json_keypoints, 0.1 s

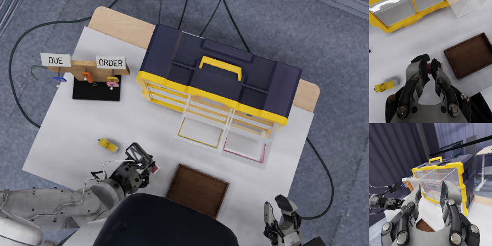R 257 -218 320, 73 62 28, 68 -67 -30, 37. L 242 114 128, 68 -33 -65, -42 -91 2, 3. Camera 204 -8 1376, 14 5 -99, 36 -93 0
{"right": {"points": [169.0, -292.5, 286.4, 237.3, -198.8, 328.6, 276.1, -236.8, 311.7]}, "left": {"points": [159.7, 153.6, 205.4, 237.1, 103.4, 127.9, 246.6, 124.0, 127.3]}}

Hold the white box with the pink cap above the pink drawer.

{"right": {"points": [160.0, -295.0, 303.5, 228.3, -198.8, 339.4, 267.1, -238.8, 327.7]}, "left": {"points": [152.9, 151.6, 229.8, 233.3, 94.9, 160.4, 242.5, 112.7, 159.4]}}
